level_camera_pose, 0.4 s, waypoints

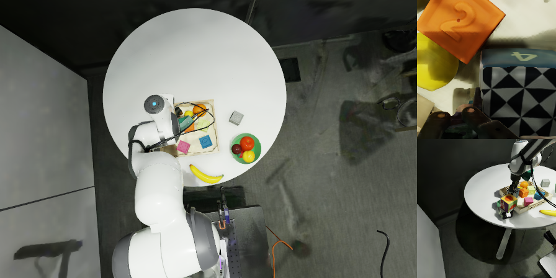R -178 957 179, -1 100 0, -76 0 -65, 76. Camera 1020, 1 100 10, 100 -1 0
R455739295499600500424500435076

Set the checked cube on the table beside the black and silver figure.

R455719292500600497421498439036
